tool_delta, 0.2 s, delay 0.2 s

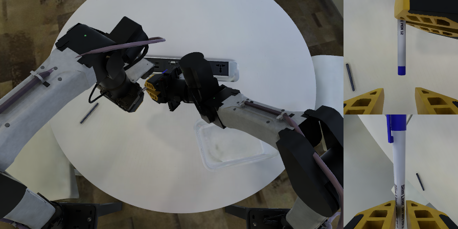R -70 625 288, -83 47 31, 20 76 -61, 8. L -123 579 232, 3 100 4, 82 0 -57, 31. Camera 725, -1 95 31, 100 1 0

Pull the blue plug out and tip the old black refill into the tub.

R500500500500500500492 L508503510499499503492
